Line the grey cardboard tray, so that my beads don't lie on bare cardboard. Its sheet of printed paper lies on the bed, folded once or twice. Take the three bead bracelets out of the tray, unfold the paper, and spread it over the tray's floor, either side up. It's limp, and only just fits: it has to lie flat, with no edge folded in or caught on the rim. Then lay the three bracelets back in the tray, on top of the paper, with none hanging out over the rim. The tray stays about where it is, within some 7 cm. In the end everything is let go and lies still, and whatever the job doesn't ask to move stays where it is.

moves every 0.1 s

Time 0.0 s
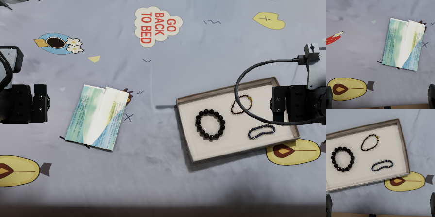C564 R565647324499589546600500503098 L428644324499588547600500501098

R500510505497504501460 L513508502498499500460
R499519511495507502460 L526515503496498500460
R499518511495507502460 L522513503497497499466
R499521512494509502466 L521512503497494499483
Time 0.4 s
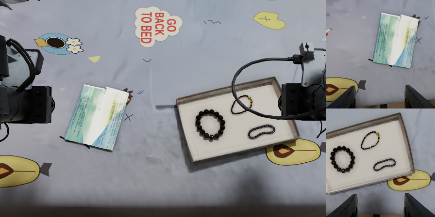C564 R565652326498591541600503499038 L435649324501590543600500499047

R499522514494510501479 L525514505497493500492
R499527516493512501495 L533519505496494500500
R500522512494510501500 L521515505496493500500
R500521511494511501500 L520516505496492500500
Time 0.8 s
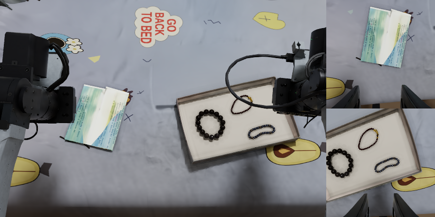C564 R564660330500594534599505489026 L445654326500592538600500500043

R500521514495511501500 L525517506496492500500
R499527517493512501500 L533520506495493499500
R499522512494510501500 L522515505497493500500
R499522512494510501500 L522515505497492500500
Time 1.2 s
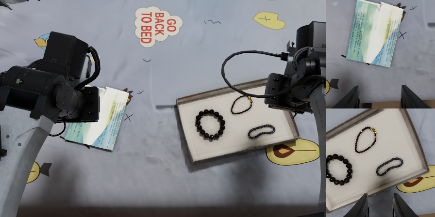C564 R563668335500596527597506478026 L455660327499595533600500503043

R499522514494511501500 L526516506497493500500
R499527517493512501500 L533520507496493500500
R499520513495510500500 L523516506497494500500
R499517514496510500500 L523515505497493499500
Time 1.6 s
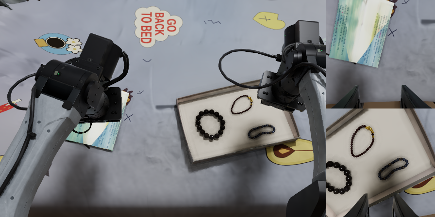C564 R563676338500598518595506468026 L465667328498596527600500506043

R499518516496511500500 L527515506497493499500
R499524520494512501500 L535519507496494499500
R499515518497509500500 L526512508498495499500
R499512520499509500500 L527508509500494499500
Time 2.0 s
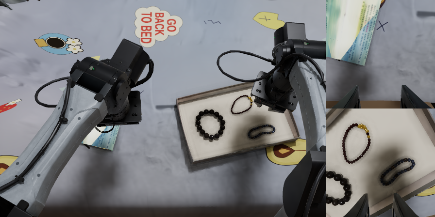C564 R562686341500600508591504458026 L473675329496598519600502509043

R498511523499510500500 L531506511501494498500
R498518526497512500500 L539510512499494498500
R498514521498509500500 L528507511500495498500
R497512518498509500500 L529507511500495497500
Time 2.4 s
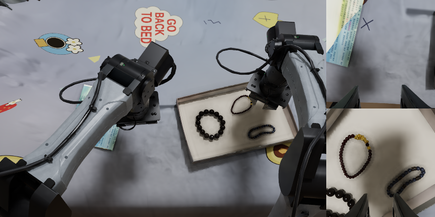C564 R562693345499600501586501449026 L483681330495599515599503512043

R498509520499509500500 L534507511500495497500
R497513522498509501500 L542511511498495496500
R496510517498507501500 L533509508498495497500
R496503512500504500500 L532508507498495496500
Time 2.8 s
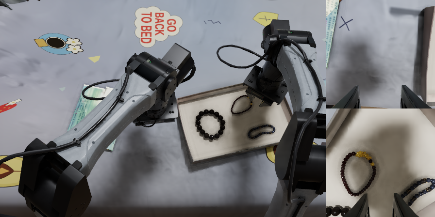C564 R562699350499600498581500442026 L492686333495599511599504514043

R496495509 L536508508498495496500
R496493508 L542512508497495496500
R496493507 L532510505497496497500
R496494507 L532511504496496497500
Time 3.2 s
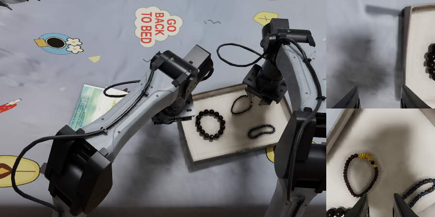C564 R562698351499600499580500441026 L502692335495600507598503517043

R497496505 L534509506497496497500
R498499503 L538512507497496497500
L532512503496496497500
L528509503497496497500
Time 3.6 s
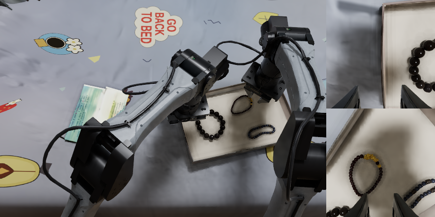C564 R561697352499600500581501441026 L511697336495600502598504519043

L524504504498496497500
L523503504499497497500
L520503503499498497500
L517503502499498497500
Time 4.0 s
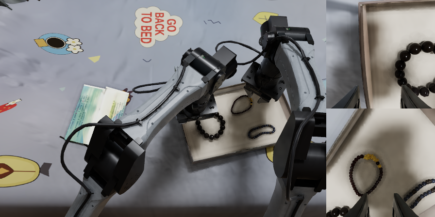C564 R561697352499600500581501441026 L516699338496600500598504521043

L515502501499498498500
L514502501
L514502501499499498500
L514502501
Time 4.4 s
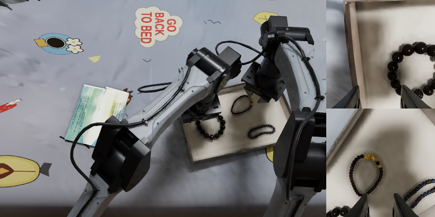C564 R561697352499600500581501441026 L519701338496600499598504522043

L512501501
L509500501
L507499500
L506498500
L506498500
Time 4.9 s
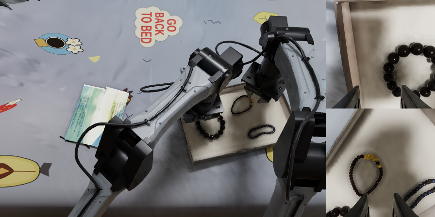C564 R561697352499600500581501441026 L520701338497600498598504522043

L506498500
L505499500
L503500499
hold
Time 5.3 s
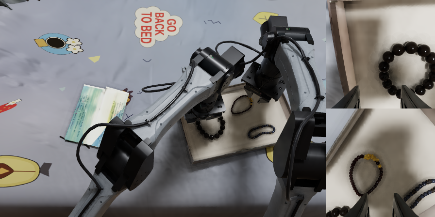C564 R561697352499600500581501441026 L522701338498600499597502522043

hold
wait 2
R499510497500507500500 L503510496500495500500
R497519496500514500500 L505518492500492500500
R497521493499514500500 L502519490499492501500
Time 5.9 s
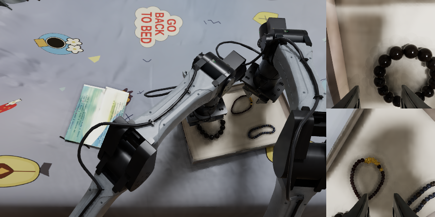C564 R561700352499600500577501436026 L523706337497600498596503526043

R497521490498511501500 L499511491499494501500
R499520492499507500500 L498504497501496499500
R499519492499505500500 L497503498
R499517492499504500500 L497500497
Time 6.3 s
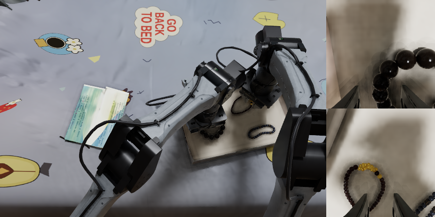C564 R560705352499600500572501431026 L523711336496600497595505530043

R499515493499503500500 L498495498
R499514493498503500500 L498496498
R499513493498502500500 L498498498
R499515493 L498499498
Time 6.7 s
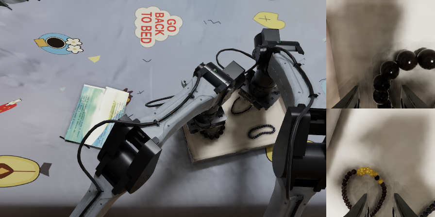C564 R560707352499600501570501429026 L523712336497600497595504530043

R499517492498502501500 L498501498
R499514492498502501500 L498501498
R499512491497502500500 L498501498
R500509492 L498501498
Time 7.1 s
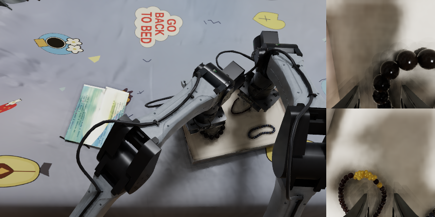C564 R560709352499600501569501428026 L523712336497600498595503530043

R500509493 L498501498
R500509493 L498501498
R500509493 L498501497
R500507494 L498501498
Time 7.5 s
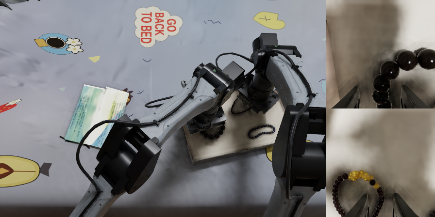C564 R560711350499600500569500428026 L523712336497600498595503530043

R500504497 L498501498
R500502498 L498501498
R500502498 L498501498
R500502498 L498501498
R500502498500500500474 L498500498500500500460
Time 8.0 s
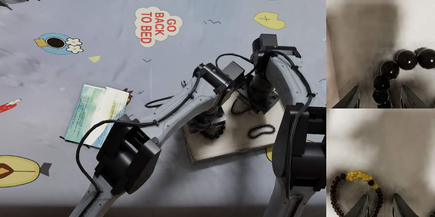C564 R560711350499600500569501428016 L524712336498600498595503530030

R500501498500500500474 L498500498500500500460
R501502497499500500493 L497501497500500500483
R501502497499500500494 L496501497500500501487
R501487497499500500494 L497486497499500501487
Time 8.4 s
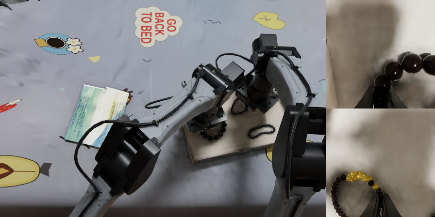C564 R560711351499600500569501427006 L523712335498600498595502530014

R501473497499500500494 L497472497499500501487
R501456500 L502455502502500498490
R502441510505499500494 L510445509506500494490
R502450515508500499494 L509461508505500494490
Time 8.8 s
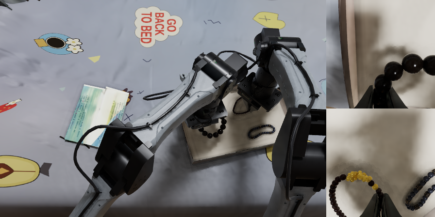C564 R560703348498600493569496428006 L522699334498600497595503531014

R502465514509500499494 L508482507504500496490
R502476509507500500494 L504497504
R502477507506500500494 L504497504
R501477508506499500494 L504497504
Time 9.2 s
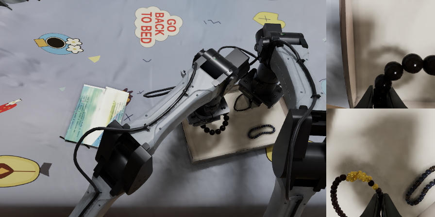C564 R560701348499600494569497427006 L523697335499600498595501531014

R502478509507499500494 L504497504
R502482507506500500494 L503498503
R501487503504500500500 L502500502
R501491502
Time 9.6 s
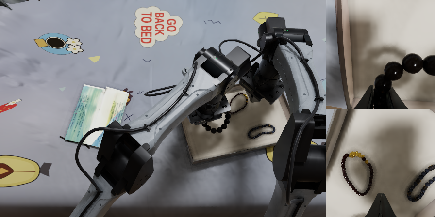C564 R560696350499600499569500427000 L524696336500600499595500531014

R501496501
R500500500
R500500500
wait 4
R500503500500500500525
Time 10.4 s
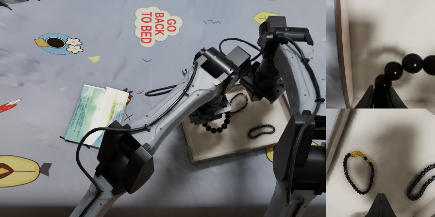C564 R560696351499600500569501428000 L524696336500600499595500531014

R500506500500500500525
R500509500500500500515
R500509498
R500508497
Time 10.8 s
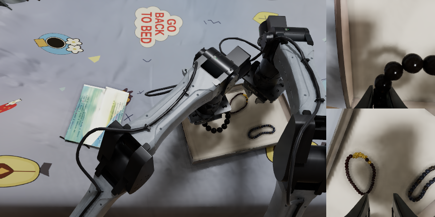C564 R560696351499600501569501428024 L524696336500600499595500531014

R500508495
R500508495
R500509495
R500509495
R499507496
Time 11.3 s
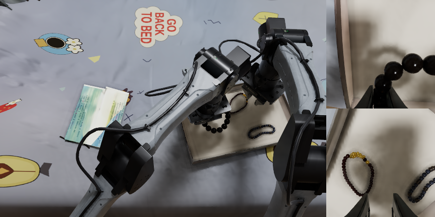C564 R560697350499600500569500428024 L524696336500600499595500531014

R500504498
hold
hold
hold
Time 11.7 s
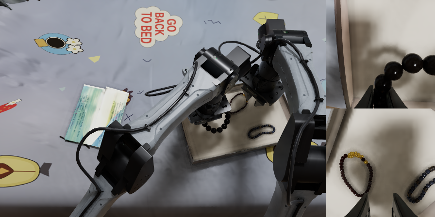C564 R560698350499600499569500428024 L524696336500600499595500531014

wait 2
R500500500 L490500511501500501490
L480500521503500501490
L472501529504500502490
L462501537505500503490
L458500538505500503490
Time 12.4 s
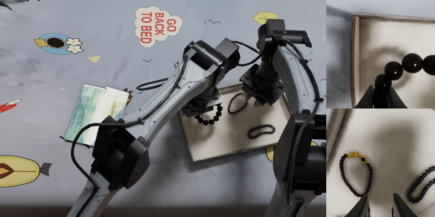C564 R560698350499600499569500428024 L517697343499600502595500532014

L459499536505501503490
L461496534505502503490
L462494534506503503490
R496507501 L462494536506503503490
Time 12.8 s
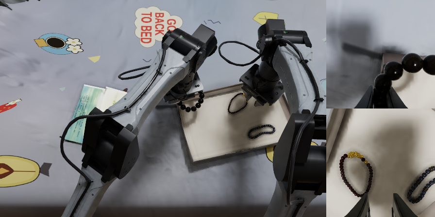C564 R560698350499600499569500428024 L506698353497600505595501532014

R493514503500502499500 L462494537507502502490
R491520502499503499500 L463495538507502502490
R489523501498503500500 L463498538507502503490
R490525500497503500500 L464499539507502503490
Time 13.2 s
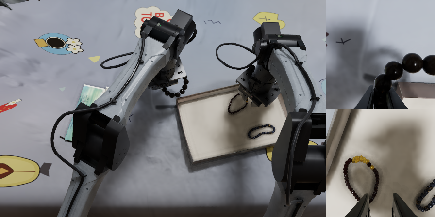C564 R558701352499600502568502427024 L496696363496599511595500532014

R492527499496503500500 L464501538507502503490
R493529498496503500500 L463501538508502503490
R494531497495502500500 L462500538508502502490
R495531496495501500500 L462499537509502502490
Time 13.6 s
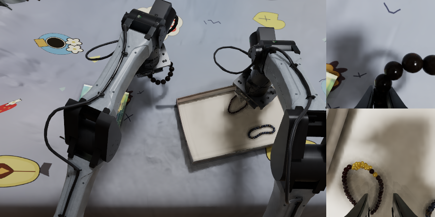C564 R557706352499600503567503426024 L486696375496598519595498532014

R496525496495501500500 L463508535507502503490
R496519495495501500500 L465516530504502504490
R496514497496501500500 L468523524501502505490
R496514497496501500500 L477519517501502504490
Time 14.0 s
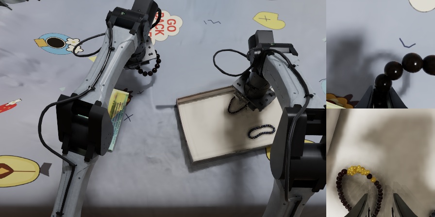C564 R557708352499600502567502426024 L478700382494597524595498532014

R496514497496501500500 L485515511500501503490
R496513497496501500500 L490513506
R496511497497500500500 L491518503498501502490
R498507498 L491520502497500503490
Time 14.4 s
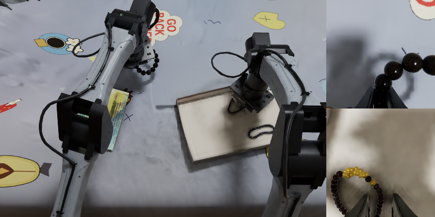C564 R556711351499600500567501425024 L477703385494597525595498531014

R499503499 L490522499496500503490
R499503499 L490519500497500503490
R499503499 L490515500498500502490
R499503499 L490515500
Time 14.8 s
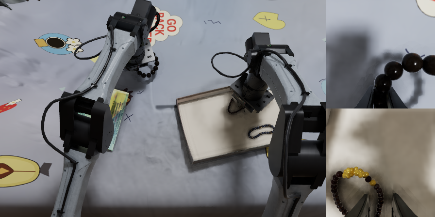C564 R556711351499600500566500425024 L477708385493597523595499531014

R499503499 L490516499498500502490
R499503499 L490514499
R499503499 L490510499
R499503499 L489507499
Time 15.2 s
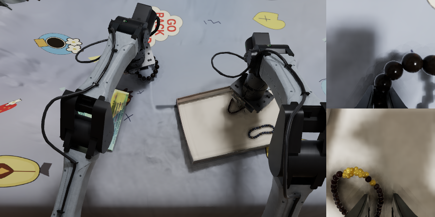C564 R556711351499600500566500425024 L477711385493597522595500531014

R499503499 L490503500
R499503499 L490502500
R499503499 L490502500
R499503499 L490502500
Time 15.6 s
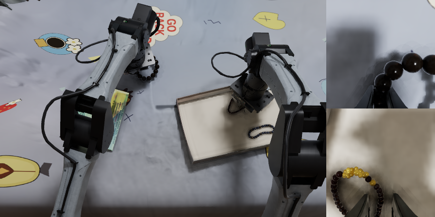C564 R556711351499600500566500425024 L477712385493597522595500530014

R499503499 L490501499
R499503499 L490501499
R499503499 L491501499
R499503499 L492501499
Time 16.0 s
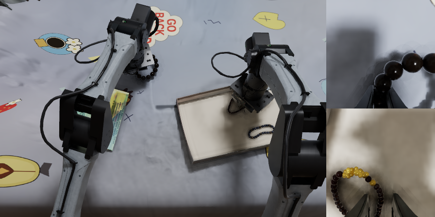C564 R556711351499600500566500425024 L476712385493597522595500530014

R499503499 L493501499
R499503499 L494501500
R499503499 L495501500
R499503499 L496501500
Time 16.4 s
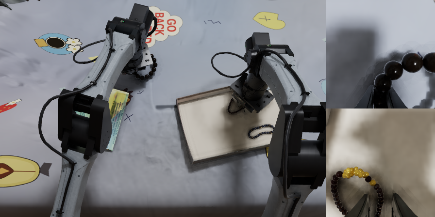C564 R556711351499600500566500425024 L475712385493597522595500530014

R499503499 L498501499
R500503499
R499503499
R499503499
R499503499
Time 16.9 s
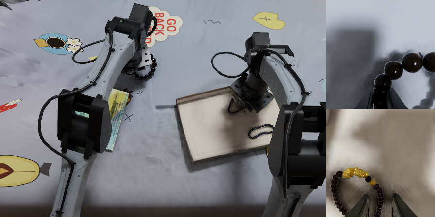C564 R556711351499600500566500425024 L475712385492597522595501530014

R499503499499500500475 L499501500499500501529
R499503499499500500475 L499500500499500501529
R499503500499500500494 L501500501500500500520
R499503499499500500495 L506500504
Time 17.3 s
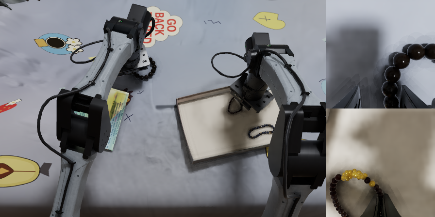C564 R557711351500600500566500425006 L472712384490597520595504531042

R499502499499500500495 L509485499
R499502499 L510471496
R499502499 L510472497
R499499499 L507467496503503497484
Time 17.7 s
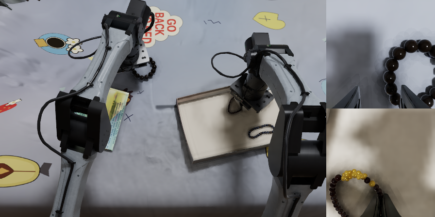C564 R557711351500600500566500425006 L472706383490597520595504531038

R499495499 L501464489501505497484
R499493500 L501461487501506497493
R499489502 L494456486500512496500
R499485502 L484456484497517495500
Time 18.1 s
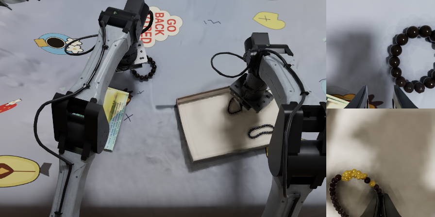C564 R556711351500600498566499425006 L470701379490598516597506524027

R500485503 L476465480493521496500
R502485506 L474474480492522496500
R503486507503500500495 L480479480493523495500
R503486507503500500495 L487482479495521494500
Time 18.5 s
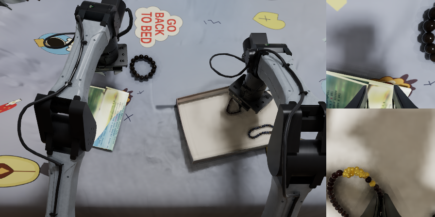C564 R555711350499600497567498425006 L459699373492600505600507505027

R503486507504500500495 L491484480496519494500
R503486507504500500495 L496485484498514495500
R503487507504500500495 L498486488499512495500
R503489506503500500495 L499486490500509495500
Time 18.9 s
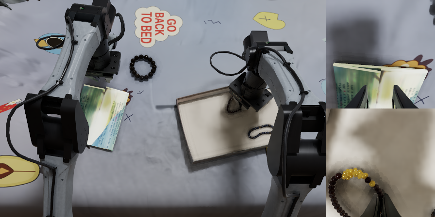C564 R556709351499600498567499425006 L456700368494600499599506491027

R503491504 L498486491500508495500
R502494502 L498485492501507496500
R502495501 L499485492501506496500
R501496501 L500485492502506496500
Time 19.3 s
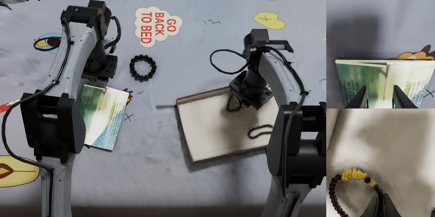C564 R556709352499600498567499426006 L454701366495600495599505485027

R501496501 L500485492502505495500
R501496501 L501484494502504495500
R501496500 L503483497503502495500
R501497500 L505483498503501496500
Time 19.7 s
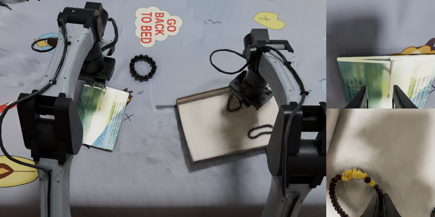C564 R556708352499600499567499426006 L452701364495600494598504481027

R501497500 L506483498503501496500
R501498500 L506483498503500496500
L506483499504500496500
L505485499504500496500
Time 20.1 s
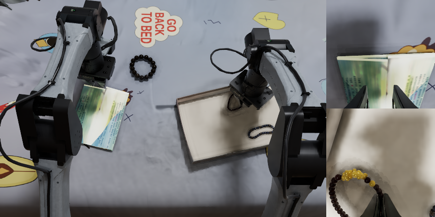C564 R556707352499600499567500426006 L453698364497600496598502481027

L503490497
L502498498
L501504500
L500505500
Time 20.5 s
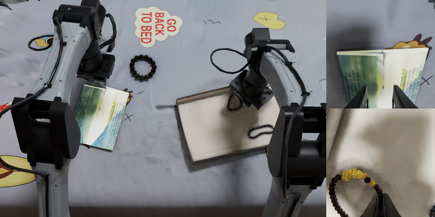C564 R556707352499600499567500426006 L454696364499600498598500481027

L500504500
L499504500
L499503500
L499502500
L499502500
L500502500
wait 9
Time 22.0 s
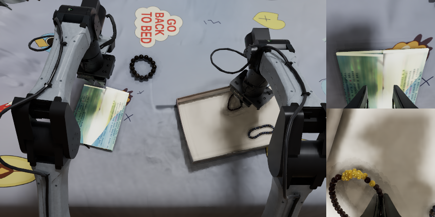C564 R556707352499600499567500426006 L454696364499600498598500481027

R500486499 L499504489503500500490
R500472499 L499507477506500499490
R511463504502504500495 L498503462510500499500
R522461511505507500495 L500492460516500498500
